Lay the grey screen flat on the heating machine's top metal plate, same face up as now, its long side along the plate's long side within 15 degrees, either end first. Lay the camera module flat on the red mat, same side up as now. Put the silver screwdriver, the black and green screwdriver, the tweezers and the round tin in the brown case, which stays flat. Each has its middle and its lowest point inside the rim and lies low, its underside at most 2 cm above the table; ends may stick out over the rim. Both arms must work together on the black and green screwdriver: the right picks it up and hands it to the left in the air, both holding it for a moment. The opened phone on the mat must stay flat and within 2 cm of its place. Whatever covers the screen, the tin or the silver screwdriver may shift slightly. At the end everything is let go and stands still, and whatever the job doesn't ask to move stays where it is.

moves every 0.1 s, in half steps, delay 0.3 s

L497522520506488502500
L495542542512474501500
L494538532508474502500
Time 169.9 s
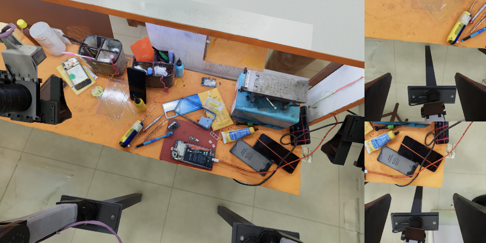C573 R590613275509585552598500483087 L414620300506590542599500486087

L494536528510468501500
L492536539516464503500
L494530528512470503500
L492534529512466503494
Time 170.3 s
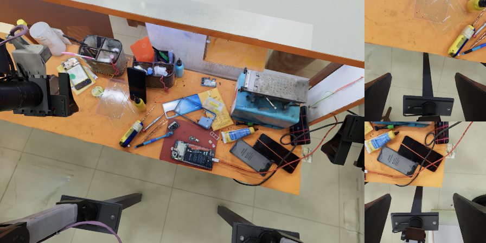C573 R590613275509585552598500483087 L413627307502589546600500496087

L489538543518462505494
L490530531512468505500
L488534529512464505500
L487538545516462505500
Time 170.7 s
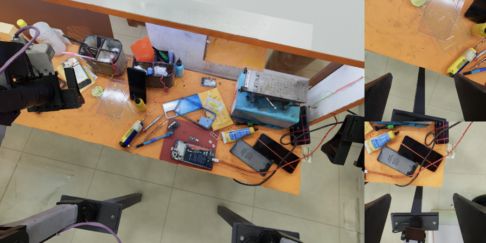C573 R590613275509585552598500483087 L412635315494585553599500512084

L488538533510466503500
L486546535508464504493
L485552547512460505493
L488544537510468505495
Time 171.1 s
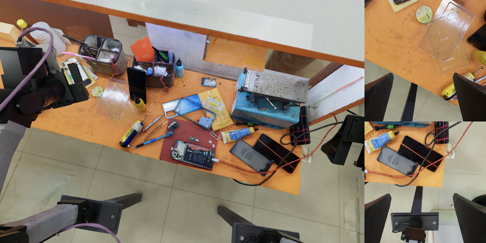C573 R590613275509585552598500483087 L411641321483580557596500528082

L486550535508464506495
L485548545514460505500
L488540537512466505500
L486550535508464506500
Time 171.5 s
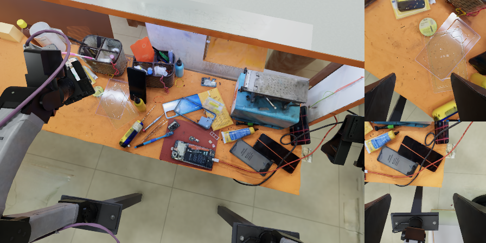C573 R590613275509585552598500483087 L409649328473577558590498544074

L485548545514462505500
L486540539512468505500
L486546537512464505495
L487548545516460507495
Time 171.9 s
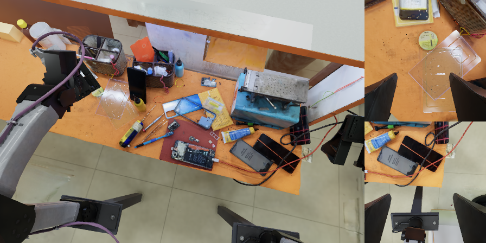C573 R590613275509585552598500483087 L407657336462572558581496558071

L488540537512466507500
L486540541512464507500
L487526553520464507500
L489520557522466507500
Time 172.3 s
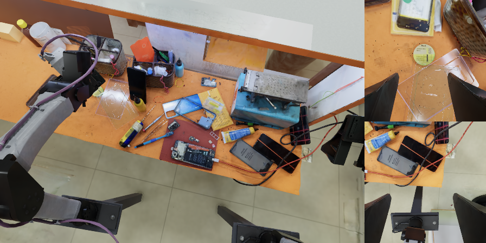C573 R590613275509585552598500483087 L406667342452569554571494571067

L492522539514476507500
L494516526508482508500
L497512522504488506500
L499508520504492506500
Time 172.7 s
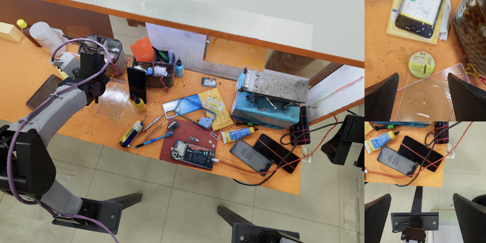C573 R590613275509585552598500483087 L404676346443566548559493581067

L501506516502494506500
L501504514502496506500
L501504516502498506500
L501502514502498506500
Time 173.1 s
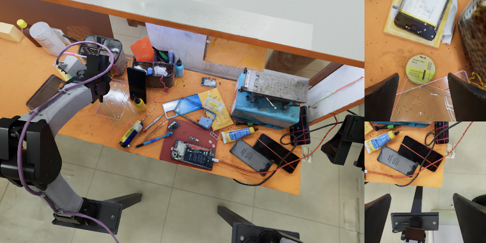C573 R590613275509585552598500483087 L403681347439566544554493584067

L501502516502498506500
L501502516502498506500
L501498518502498506500
L503490520504498506500
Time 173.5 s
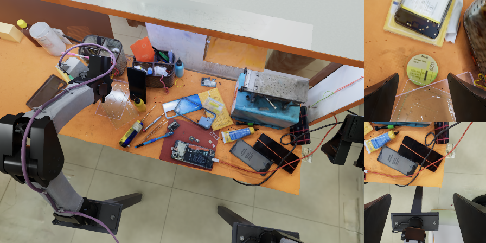C573 R590613275509585552598500483087 L403684347438566542553496584067

L503484520506498506500
L503484516506498504500
L503484516504498504500
L503484516504498504500
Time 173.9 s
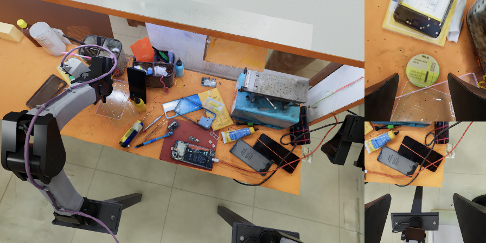C573 R590613275509585552598500483087 L403686347438567541553497585067

L501488510
L500496502
hold
hold
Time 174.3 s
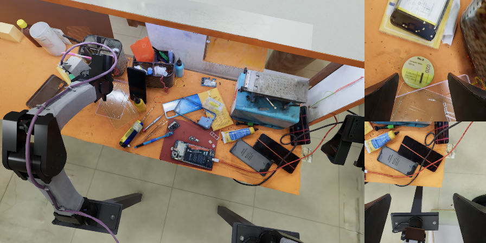C573 R590613275509585552598500483087 L403685349437565542552495585067

hold
hold
hold
L492510498498500502500
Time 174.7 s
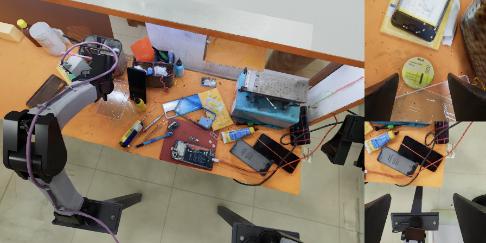C573 R590613275509585552598500483087 L403684349436565542552496585067

L482522497
L484536495492500502500
L483546485486500503500
L487550481484500503500
L487544483486500503500
L489526487490500503500
L491522487492500500500
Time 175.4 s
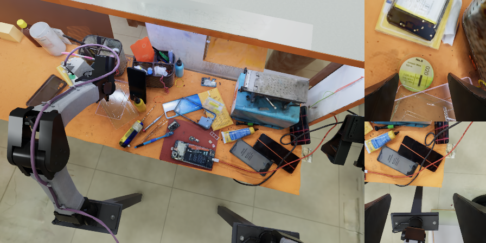C573 R590613275509585552598500483087 L403689349436565541552498585067

L491522487492502500469
L491522487492502498469
L493522486492502498482
L493522486492502498488
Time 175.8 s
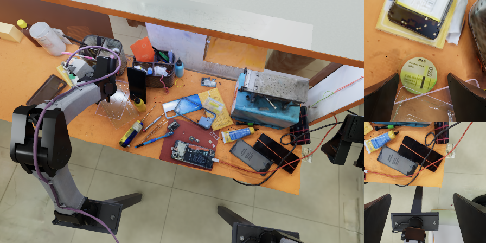C573 R590613275509585552598500483087 L402690349435564540552500586060

L493522488492502498488
L495522488492502498488
L495522488492502498490
L495522488494500498490
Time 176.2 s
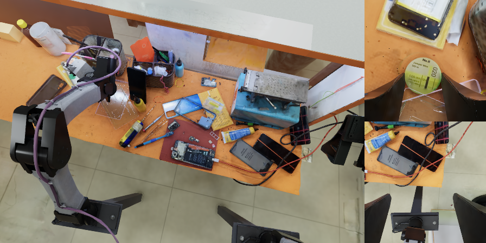C573 R590613275509585552598500483087 L402690349434564540552500585048

L492516492494500498490
L488512497
L484506503496500498490
L483502509
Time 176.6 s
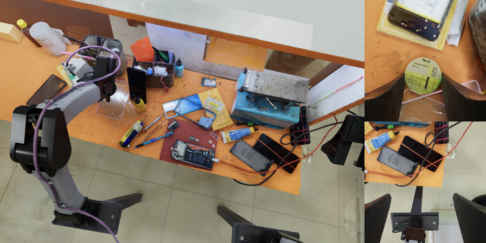C573 R590613275509585552598500483087 L402690349435564540552500585048

L488502507
L494504506
L501460514508502498490
L503418520520502497490
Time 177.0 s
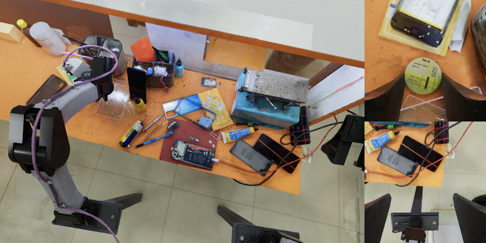C573 R590613275509585552598500483087 L399690349435565539552501586048

L503420520520502497490
L503422518518500497490
L503422522520500499490
L503422524520498501490
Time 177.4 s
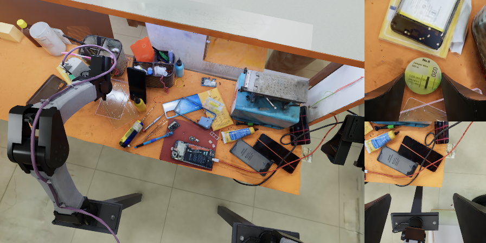C573 R590613275509585552598500483087 L399690349436566539552501585048

L503422524520498501490
L503422524522498501490
L503426524522498501490
L503440520518498501490
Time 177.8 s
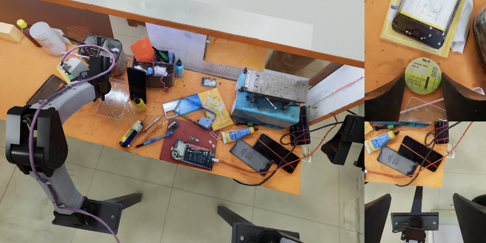C573 R590613275509585552598500483087 L399690349437567539553501585048

L503464516512498501490
L501484512506498502490
L498492506
L498496504
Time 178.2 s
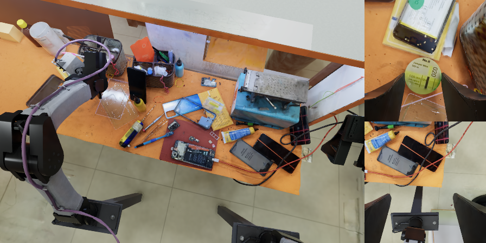C573 R590613275509585552598500483087 L399682351437564543553495585048

hold
hold
hold
hold
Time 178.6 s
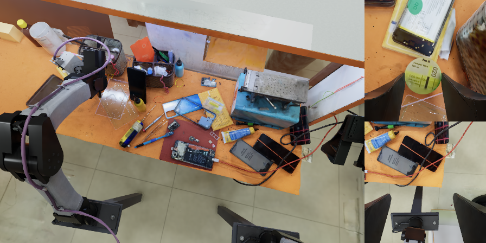C573 R590613275509585552598500483087 L398681352436563544552494585048

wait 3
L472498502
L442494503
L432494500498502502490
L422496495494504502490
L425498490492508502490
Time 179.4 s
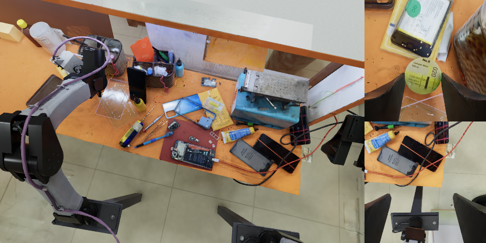C573 R590613275509585552598500483087 L397680353436562545552492585048

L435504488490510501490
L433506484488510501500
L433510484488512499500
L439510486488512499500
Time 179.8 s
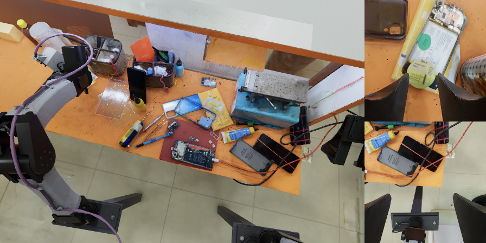C573 R590613275509585552598500483087 L383677355433559545549489586037

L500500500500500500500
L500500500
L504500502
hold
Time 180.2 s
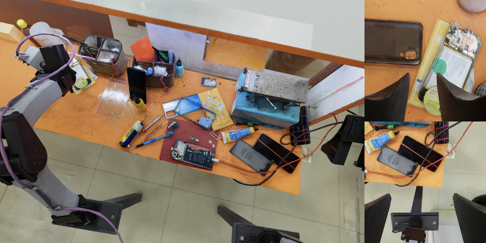C573 R590613275509585552598500483087 L370675354432558544549491587036

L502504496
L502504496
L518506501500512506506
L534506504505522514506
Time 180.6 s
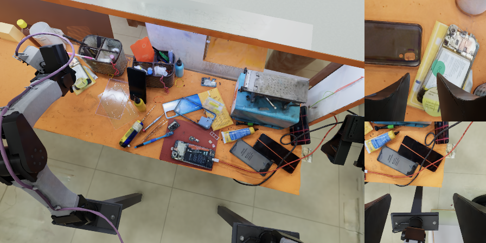C573 R590613275509585552598500483087 L371675355431557545548490587036

L548514495501530520519
L560522492495536524516
L562524492494536526518
L554526491491532525510
L543526489487528519505
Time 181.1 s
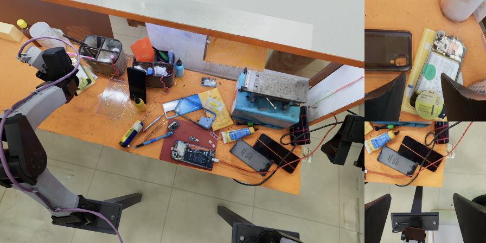C573 R590613275509585552598500483087 L373673359431547556556484582052

L533528488485522513500
L525530490487518509500
L523534491488514507500
L525538490488514505500
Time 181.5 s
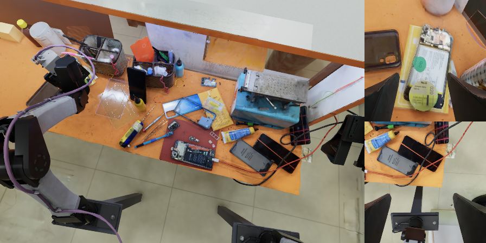C573 R590613275509585552598500483087 L380674359434538565567490573066

L525544490486512503500
L525550490486512503500
L523548491486512501500
L521550489486510501500
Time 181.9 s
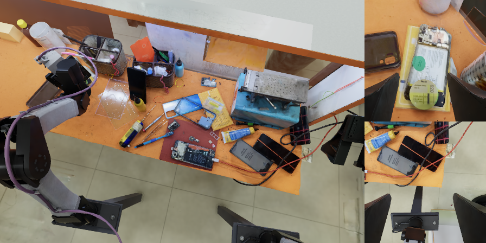C573 R590613275509585552598500483087 L380674359435536567570493571066

L519550489486510499500
L519548489486508499500
L519548489486508499500
L517548489486508499500
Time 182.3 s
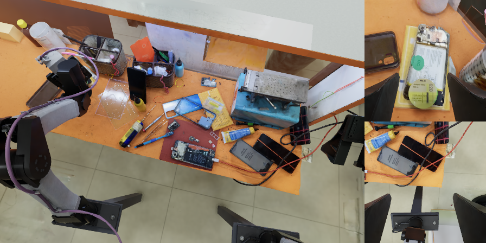C573 R590613275509585552598500483087 L381673360436535568571494570066

L515544491488508501500
L510534493490504501500
L506516498
hold
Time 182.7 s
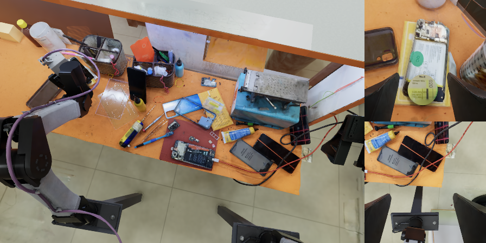C573 R590613275509585552598500483087 L383676359437537569573496569066

hold
hold
L500508502500500500491
L502518504498500500491
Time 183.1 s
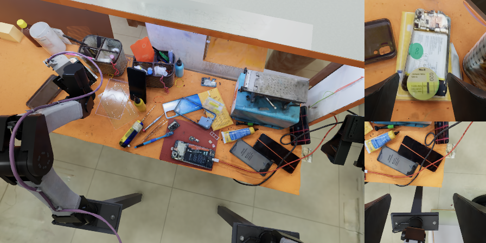C573 R590613275509585552598500483087 L384680358439539568574498567066

L502528500496500498495
L502528500496500498500
L500520502
L500516502498500500500
L500508502
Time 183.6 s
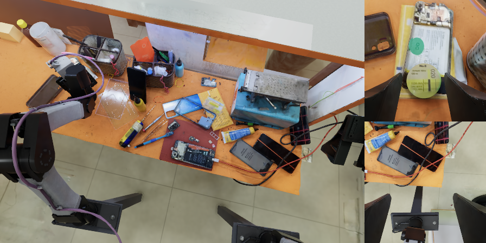C573 R590613275509585552598500483087 L384684357439541567574500567057

L500504502
L500504502500500500476
L500504502500500500476
L498504502500500500486
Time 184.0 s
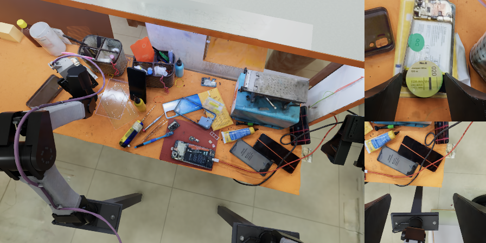C573 R590613275509585552598500483087 L384686357439542567574501567057

L498504502500500500486
L500504502500500500486
L500504502
L498504500
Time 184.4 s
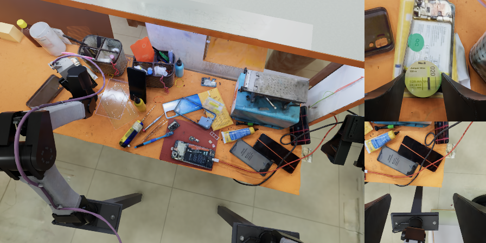C573 R590613275509585552598500483087 L384686357439542567574501567048

L498460506510500499490
L499418512520500499490
L499420512520500499490
L499422512518498499490
